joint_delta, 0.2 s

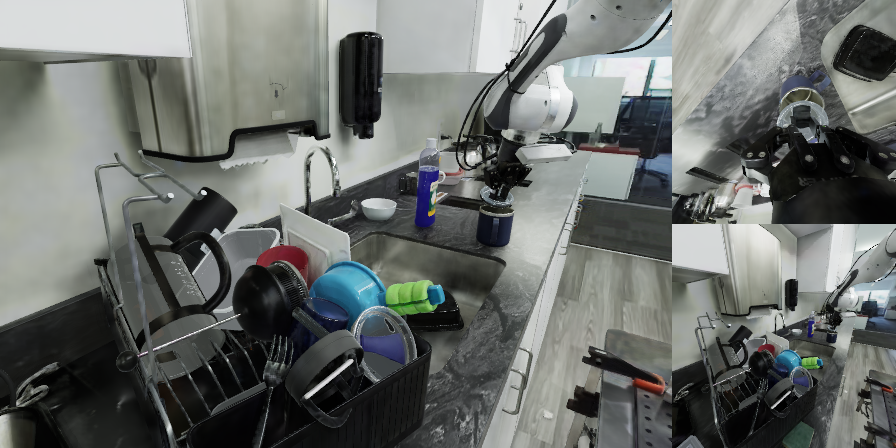R joints -36 32 -13 -104 18 150 -25, 479 -534 287, 21 -17 -96, 61 80 -1, 30. Camera 248 568 586, 54 -77 -35, -82 -58 0

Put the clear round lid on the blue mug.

R501500500496500502501470
